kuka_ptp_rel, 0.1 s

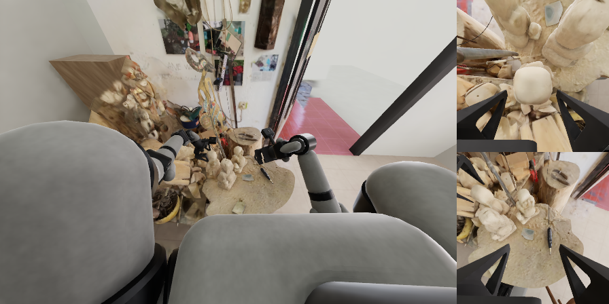R joints 5 19 -7 -140 38 90 19, 486 -120 248, 55 20 -81, 34 -94 0, 89. L joints -35 16 -16 -47 -33 -10 -77, 604 179 128, -2 -43 -90, -100 5 0, 89. Torso joints 630. Base. Camera 63 60 709, 70 -1 -72, -1 -100 0

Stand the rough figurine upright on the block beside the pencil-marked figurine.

L: PTP_REL {A1 0.16, A2 -2.00, A3 3.00, A4 1.65, A5 -3.43, A6 -1.29, A7 0.08}
L: GRIP(90.0)
